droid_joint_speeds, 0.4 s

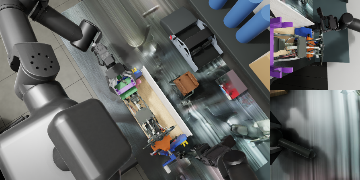R joints -103 -36 156 -87 -154 32 -19, 345 -303 23, -16 4 -99, -4 -100 -3, 35. L joints -52 82 -105 -116 35 -33 -28, 217 127 190, 2 -96 -28, -100 -1 -4, 85. Camera 157 -29 1026, 10 16 -98, 84 -55 0

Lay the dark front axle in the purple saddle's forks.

[0.00, 0.00, -0.01, 0.00, 0.00, 0.01, -0.01, 1.00, -0.01, 0.01, 0.00, -0.01, 0.03, 0.00, -0.02, 0.00]
